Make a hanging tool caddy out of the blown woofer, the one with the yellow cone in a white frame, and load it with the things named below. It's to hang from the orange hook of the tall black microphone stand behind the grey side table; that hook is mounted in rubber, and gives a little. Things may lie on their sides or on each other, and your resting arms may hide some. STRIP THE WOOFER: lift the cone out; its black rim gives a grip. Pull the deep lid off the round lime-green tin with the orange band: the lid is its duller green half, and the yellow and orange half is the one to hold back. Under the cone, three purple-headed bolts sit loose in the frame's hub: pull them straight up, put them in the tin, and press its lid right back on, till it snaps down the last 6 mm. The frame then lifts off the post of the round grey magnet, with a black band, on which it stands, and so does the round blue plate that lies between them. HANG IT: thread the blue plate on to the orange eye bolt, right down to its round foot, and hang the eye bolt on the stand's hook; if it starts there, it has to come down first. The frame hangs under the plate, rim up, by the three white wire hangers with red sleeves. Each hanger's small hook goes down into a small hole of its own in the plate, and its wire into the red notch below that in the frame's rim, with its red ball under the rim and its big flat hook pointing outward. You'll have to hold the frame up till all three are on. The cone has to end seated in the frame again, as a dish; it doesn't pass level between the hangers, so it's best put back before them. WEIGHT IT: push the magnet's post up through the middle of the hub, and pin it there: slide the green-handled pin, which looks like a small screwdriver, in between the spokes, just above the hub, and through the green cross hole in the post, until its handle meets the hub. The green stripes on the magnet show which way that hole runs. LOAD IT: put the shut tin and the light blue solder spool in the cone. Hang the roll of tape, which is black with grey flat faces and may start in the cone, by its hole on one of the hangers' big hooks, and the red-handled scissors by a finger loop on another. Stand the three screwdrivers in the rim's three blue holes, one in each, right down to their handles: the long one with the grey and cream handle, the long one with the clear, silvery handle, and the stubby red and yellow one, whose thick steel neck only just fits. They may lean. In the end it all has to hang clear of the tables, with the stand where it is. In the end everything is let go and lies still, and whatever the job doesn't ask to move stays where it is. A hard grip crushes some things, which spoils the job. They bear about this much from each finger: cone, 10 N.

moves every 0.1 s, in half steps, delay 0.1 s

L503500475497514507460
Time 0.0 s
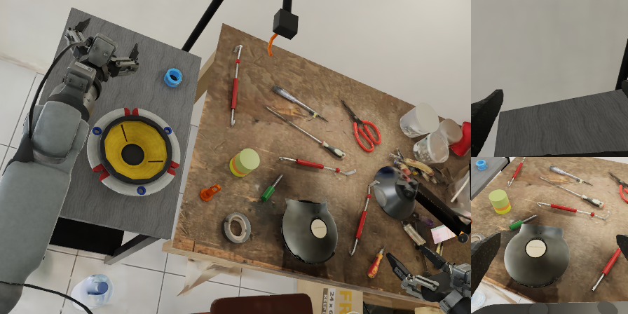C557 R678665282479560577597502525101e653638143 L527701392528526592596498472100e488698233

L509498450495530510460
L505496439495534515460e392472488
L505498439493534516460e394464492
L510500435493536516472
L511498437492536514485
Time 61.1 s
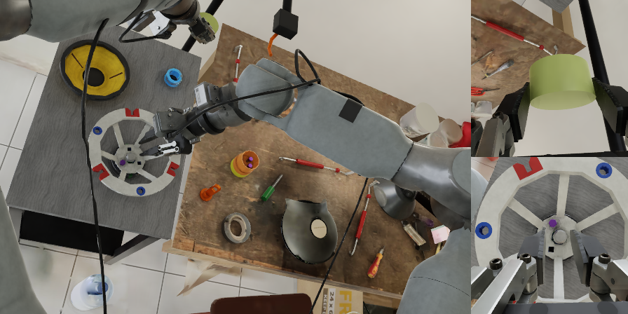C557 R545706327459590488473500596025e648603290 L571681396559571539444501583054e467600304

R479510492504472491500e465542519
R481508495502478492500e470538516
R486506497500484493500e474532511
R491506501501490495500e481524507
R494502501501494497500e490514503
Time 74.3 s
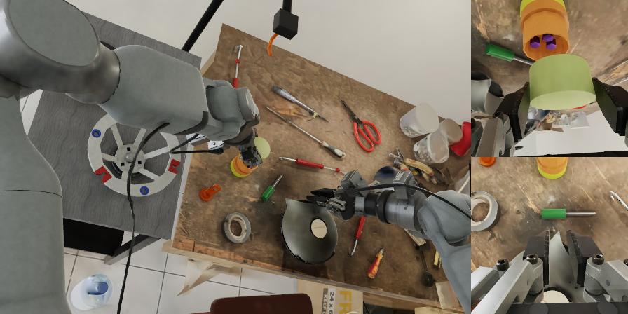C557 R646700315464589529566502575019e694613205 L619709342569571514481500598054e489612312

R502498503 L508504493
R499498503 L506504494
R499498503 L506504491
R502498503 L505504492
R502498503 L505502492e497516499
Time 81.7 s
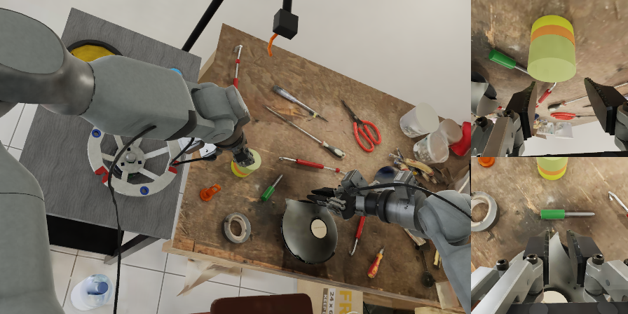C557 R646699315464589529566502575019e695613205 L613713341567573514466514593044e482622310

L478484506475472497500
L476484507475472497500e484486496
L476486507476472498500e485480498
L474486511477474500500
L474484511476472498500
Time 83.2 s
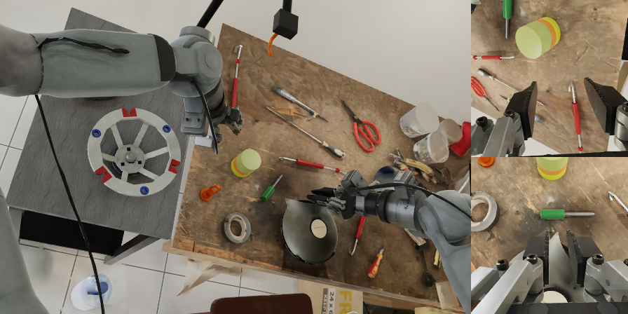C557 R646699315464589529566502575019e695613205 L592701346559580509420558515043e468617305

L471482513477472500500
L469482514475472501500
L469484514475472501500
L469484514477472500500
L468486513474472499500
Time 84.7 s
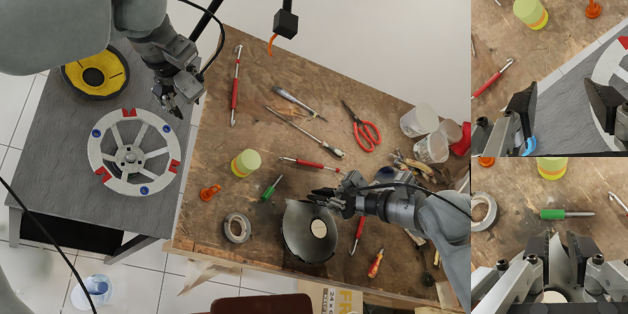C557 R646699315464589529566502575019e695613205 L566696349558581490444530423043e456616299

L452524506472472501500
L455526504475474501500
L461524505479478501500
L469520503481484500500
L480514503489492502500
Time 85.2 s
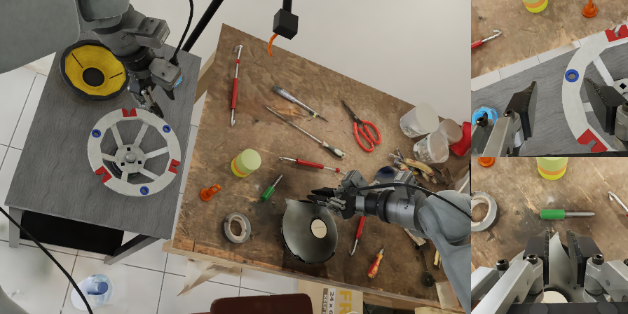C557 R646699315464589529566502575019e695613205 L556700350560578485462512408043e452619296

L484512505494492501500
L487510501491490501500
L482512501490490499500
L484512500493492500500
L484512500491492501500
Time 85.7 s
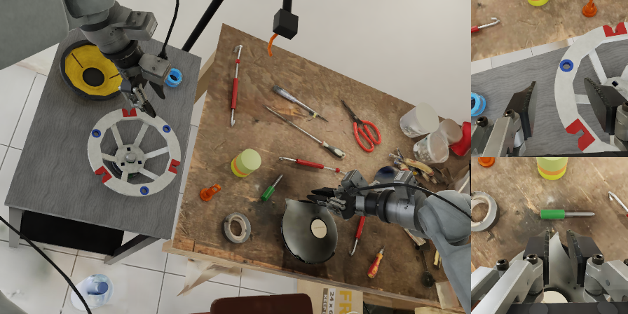C557 R646699315464589529566502575019e695613205 L552702350562577484470504405043e451620295

L486510499491492501500
L487512501494492501500
L491510501
L497506499
L500504500
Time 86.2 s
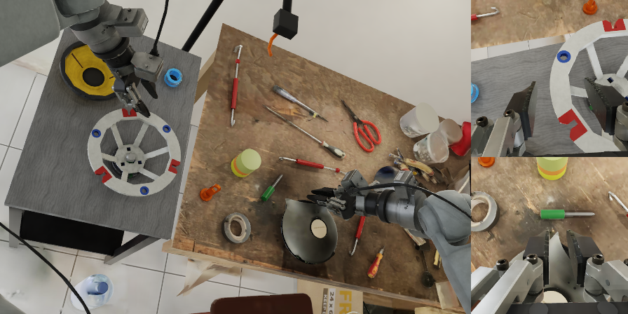C557 R646699315464589529566502575019e695613205 L550703350562577483474500403043e450621294

L500504500
L500504500
L500504500
L500504500
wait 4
L504520500
L508536498
L506540494
L504532495
L503524498
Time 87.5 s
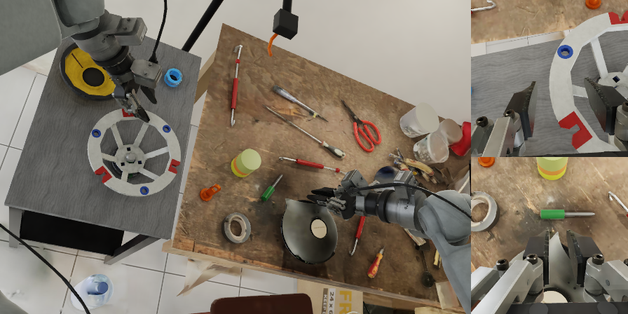C557 R646699315464589529566502575019e695613205 L551709350562576484475499403043e452624295

L505520497
L502514499
L502514499
L503514501
L503516498
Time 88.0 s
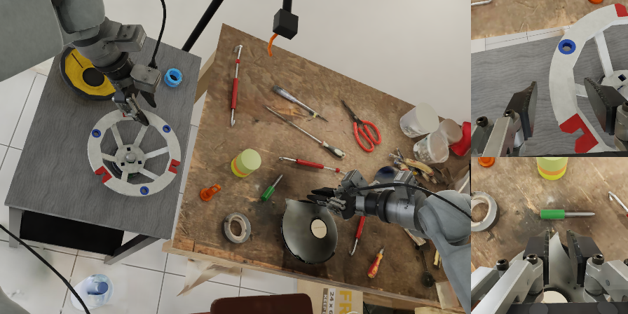C557 R646699315464589529566502575019e695613205 L552713350562576484475499403043e453626295

L503516498
L501510497500500500460
L499504498500500500460
L500500500500500500469
L500502500500500500474
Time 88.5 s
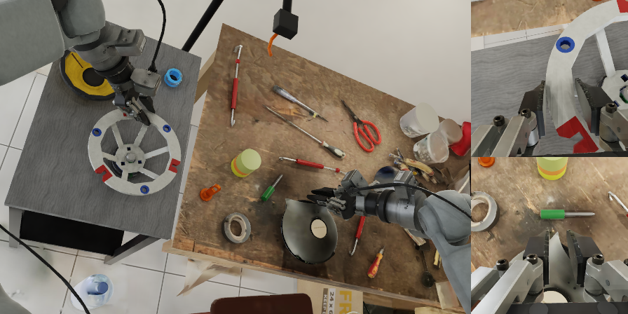C557 R646699315464589529566502575019e695613205 L553715349562576483475499403027e453627296

L500502500500500500474
L498500501500500500474
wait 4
L500490500
L500480500
L500470500
L501466502
L502452503
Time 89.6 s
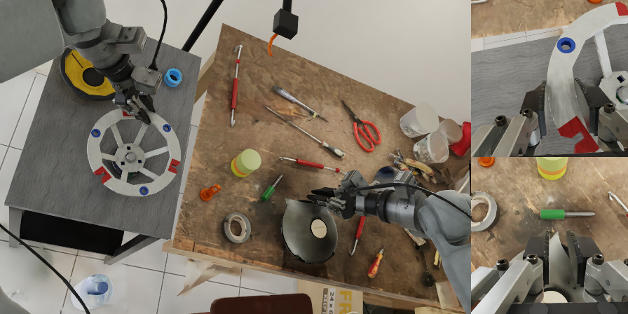C557 R646699315464589529566502575019e695613205 L552713349562577483475499403025e452625295

L500442504
L486450523502488499490
L472466538502476499490
L456482548500470500490
L454488551500468500490
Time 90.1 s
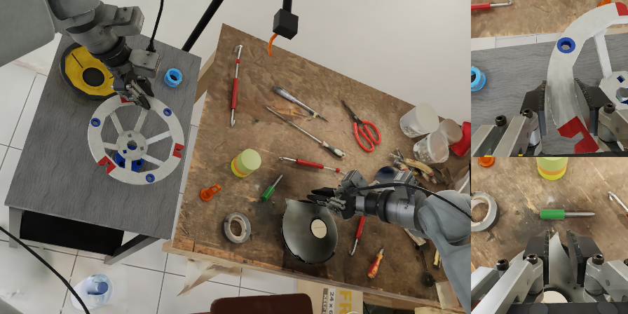C557 R646699315464589529566502575019e695613205 L548704354563577491487499401025e448622292

L473490533502480499490
L472492531501478497490
L467492541499470498490
L469494530500480500490
L472492531502480499490
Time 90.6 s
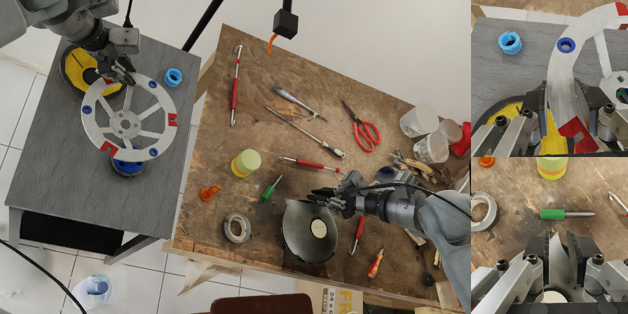C557 R646699315464589529566502575019e695613205 L538703365564577506511499401025e443621287

L465492542501470497490
L469494530500480500490
L471494529500480500490
L463492543502472499490
L472494531502480499490
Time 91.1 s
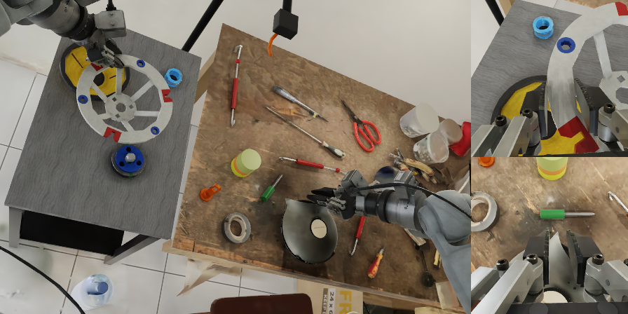C557 R646699315464589529566502575019e695613205 L530702374561577520532499405025e439622284

L471496529499480498490
L465492542499470498490
L470492532502480499490
L476492526502484499490
L475494532499478498490
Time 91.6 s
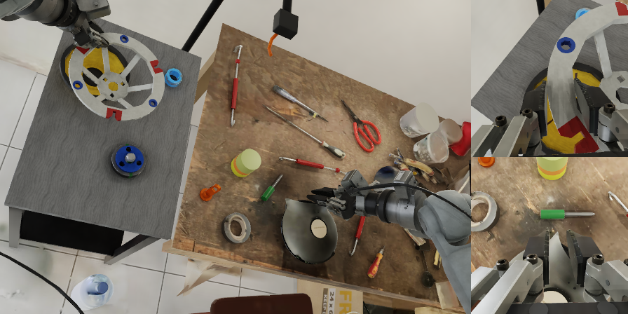C557 R646699315464589529566502575019e695613205 L522702383556577532551500414025e437622281

L471494534500478500490e497488499
L484494519502488499490e498482501
L485494514502492499490
L483494518500490500490
L485492518500490500490
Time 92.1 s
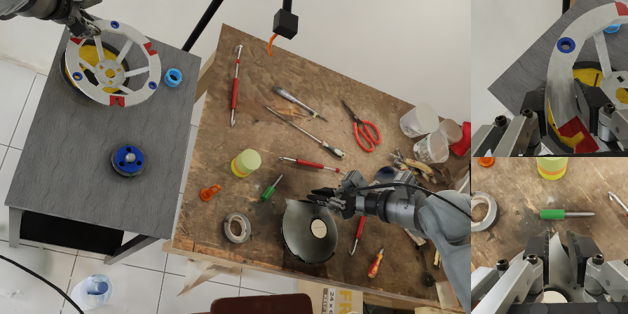C557 R646699315464589529566502575019e695613205 L516702389551577540562499422025e437621281

L492490517502490499490
L494492513502492499490
L494496509500494500490e502482503
L492496510500494500490e501478506
L489494513501494502490
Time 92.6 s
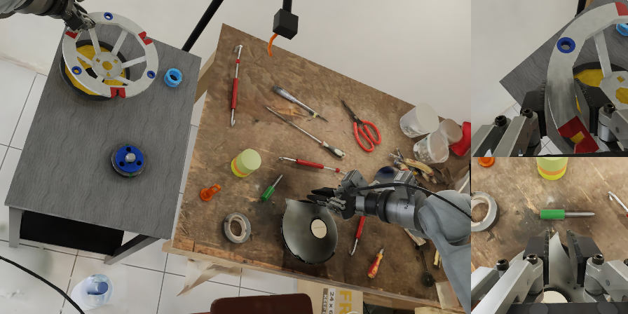C557 R646699315464589529566502575019e695613205 L513702392547577543568499427025e437620281

L497492511
L503492505
L504492502
L504492502
L504492502
L504492502
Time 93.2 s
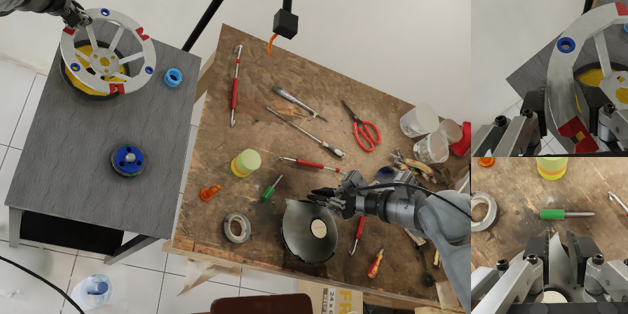C557 R646699315464589529566502575019e695613205 L512701394546577545570500429025e437619282

L503496501
hold
hold
R493498504e500500504
R480496517502498503500e501498518
R460494534503498505500e501494537
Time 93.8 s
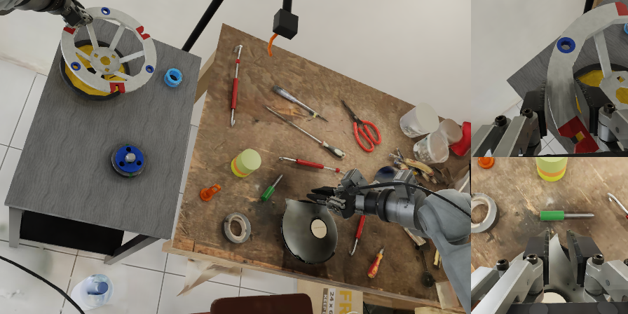C557 R645699316464588530565502576019e695613207 L512701394546577545570500429025e437619282

R442494547504498507500e501492556
R420492558504498507500e500488573
R406492564502498508500e495486588
R391494567502498508500e487484602
R382498567501500509500e479484609
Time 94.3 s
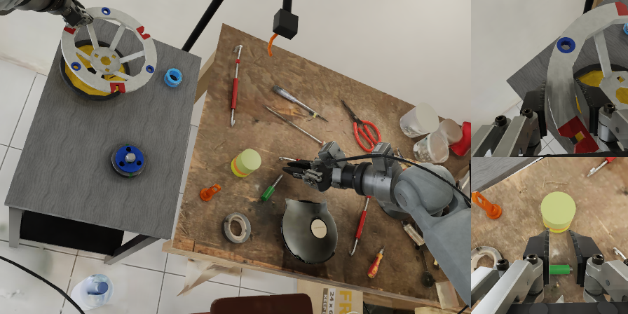C557 R626696331457584532565504576019e693610224 L512701394546577545570500429025e437619282

R369504558498500508500e470482616
R365508552496500505500e459480621
R364518538494502501500e447478621
R366522530493504500500e436478618
R368532515491504496500e425480616
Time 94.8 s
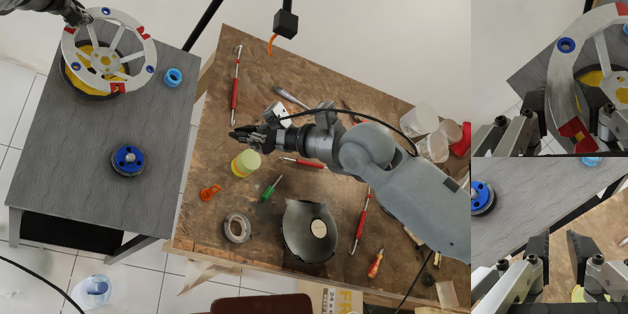C557 R591698345453583531566510574019e683605254 L512701394546577545570500429025e437619282

R377538502488504491500e417482609
R388544489487504487500e409482600
R399548477488504484500e404482589
R414550466490504483500e404484577
R428548462489504481500e404486565
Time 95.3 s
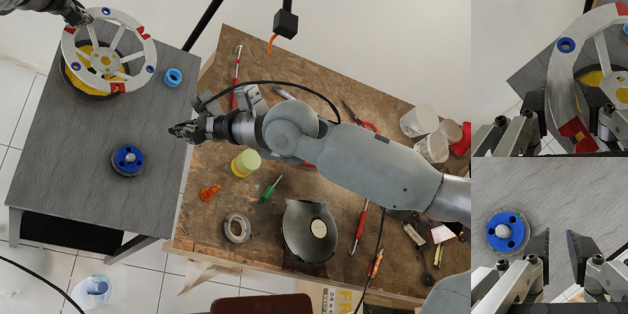C557 R561708343463590524571511570019e661601280 L512701394546577545570500429025e437619282

R442544458490502480500e408488553
R454538460493502481500e416490542
R467534461493502481500e426494533
R477528467495500484500e440496525
R485520476495500489500e456496515
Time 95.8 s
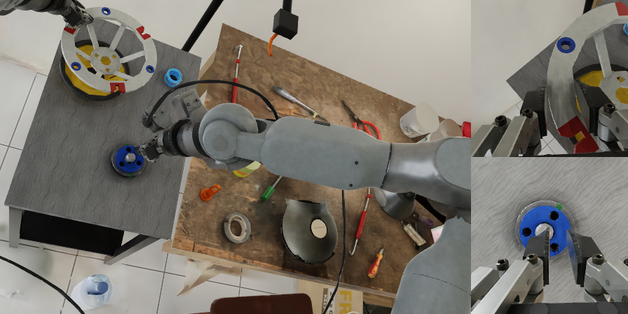C557 R548718333479596517574504567019e640598293 L512701394546577545570500429025e437619282

R495512484498500492500e475498508
R501504497e490498503
hold
hold
hold
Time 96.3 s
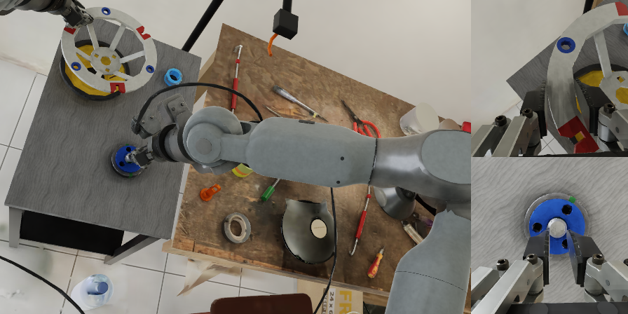C557 R547720330483597516574502567019e634598295 L512701394546577545570500429025e437619282

hold
R500506500500500500540
R500510500500500500540
R498514501500500500540
R497514499498500501540
R497514499498500501536e488498503
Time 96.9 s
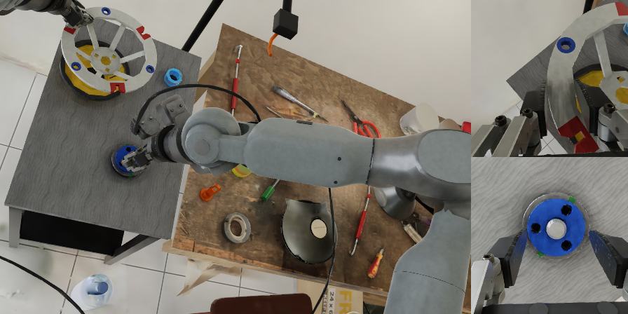C557 R546722330483597516574502567066e634598295 L512701394546577545570500429025e437619282

R501514502500500500523e488496503
R501514502502498499509
R499514503
R498516501
R498518501
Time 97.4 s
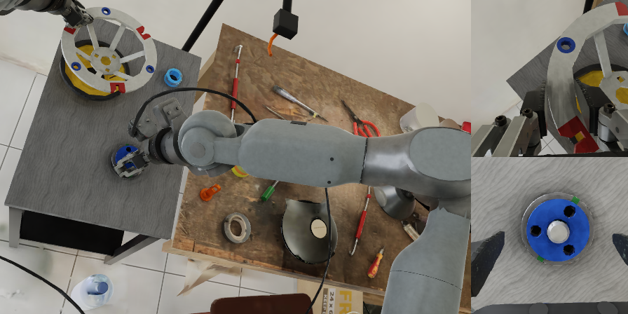C557 R546725330483597516574502568096e632599296 L512701394546577545570500429025e437619282

R498520501
R500522500
R500516500
R500512500
R498512501
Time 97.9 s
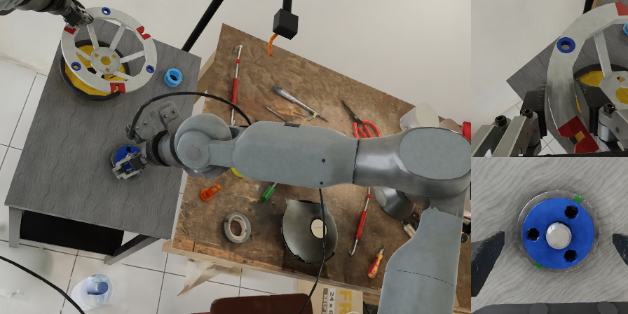C557 R546730331483597516574502568096e631602296 L512701394546577545570500429025e437619282

R498512501
R500512500
R498512501
R500512500
R499508498
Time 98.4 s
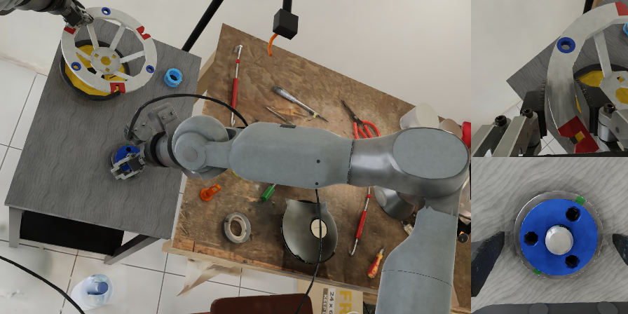C557 R546732331483597516574502568096e630604297 L512701394546577545570500429025e437619282

R500504500500500500460
R500502500500500500460
R500500500500500500460
R500500500498500501460
R500502500498500501460
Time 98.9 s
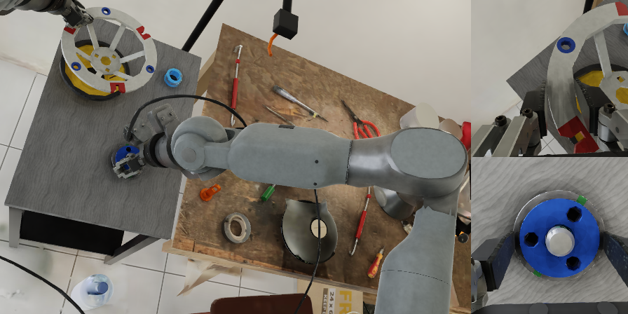C557 R546733331483597516574502568076e630604297 L512701394546577545570500429025e437619282

R500502500500500500460
hold
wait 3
R500474500
R500448500
R506446513501488502490
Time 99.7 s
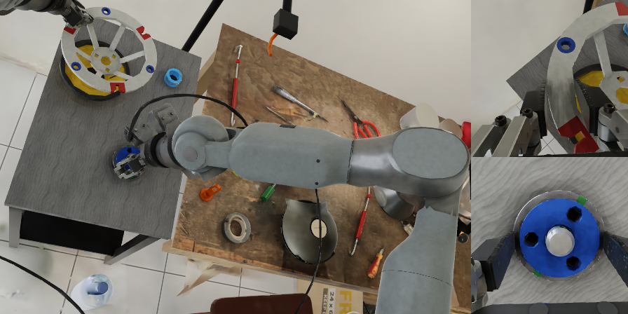C557 R546731330483597515574502568076e630603297 L512701394546577545570500429025e437619282

R511460526502478503490
R525482534501472502490
R530490538502468499490e494464494
R531492540502468499490e482458497
R533492543502466499490
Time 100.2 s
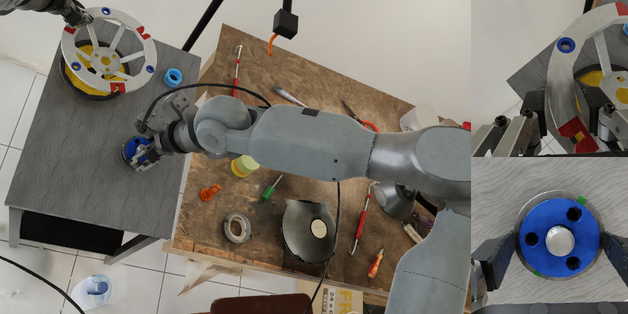C557 R550725334479597510555503584076e633596295 L512701394546577545570500429025e437619282

R533494543502466499490
R531494544503466501490
R528492542503468501490
R532494541502470499490e483492503
R524500535502474499490
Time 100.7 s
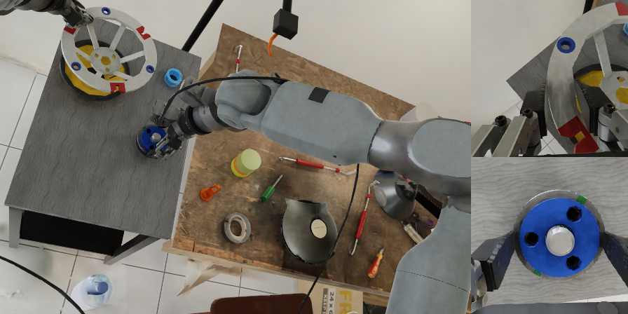C557 R557725342476597503524503597076e630593295 L512701394546577545570500429025e437619282

R520506532503480501490
R512516520501486502490
R510524513500494500490e510536505
R501530506e516542504
R495530503
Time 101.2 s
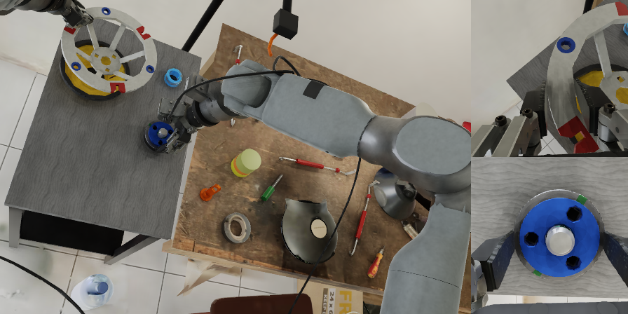C557 R561730347477597500510502600076e628596296 L512701394546577545570500429025e437619282

R495516503501500502515
R497502507503500501515
R498498504500500500512
hold
hold
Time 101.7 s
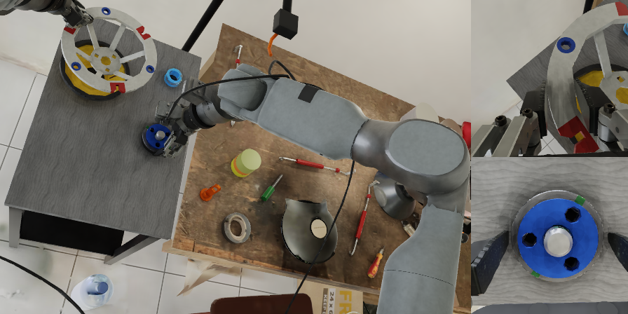C557 R561733347476597500510502599089e629600297 L512701394546577545570500429025e437619282

hold
hold
R503480501
R507462500
R508450502e529476487
R507450500e529478487
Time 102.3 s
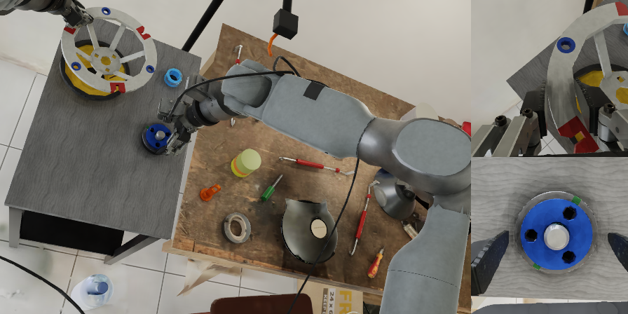C557 R562728347477597500510502600089e629598296 L512701394546577545570500429025e437619282

R501470497
R499488498
hold
hold
hold
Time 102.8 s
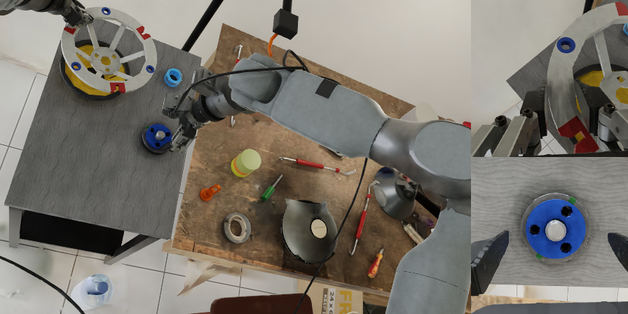C557 R562723347476597500510502599089e633595295 L512701394546577545570500429025e437619282

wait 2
R500510500
R499516498
R499518498
R497514499
R497510499
R497510499
